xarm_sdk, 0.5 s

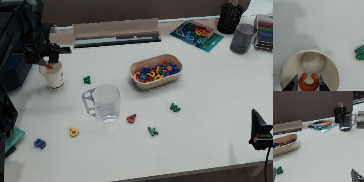R 242 -304 164, 100 0 -7, -1 -98 -19, 88. L 562 248 99, 35 -3 -94, -10 -100 0, 22. Camera -52 50 622, 66 -9 -74, -13 -99 0
right.set_servo_cartesian([242.2, -304.2, 163.6, -111.4, -78.5, -69.1])
right.set_gripper_position(850)
left.set_servo_cartesian([562.3, 247.9, 99.2, -180.0, -20.4, -5.5])
left.set_gripper_position(213)

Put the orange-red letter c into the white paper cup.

right.set_servo_cartesian([242.2, -304.2, 163.7, -111.3, -78.5, -69.1])
left.set_servo_cartesian([569.6, 246.0, 74.3, -180.2, -18.4, -5.6])
left.set_gripper_position(88)
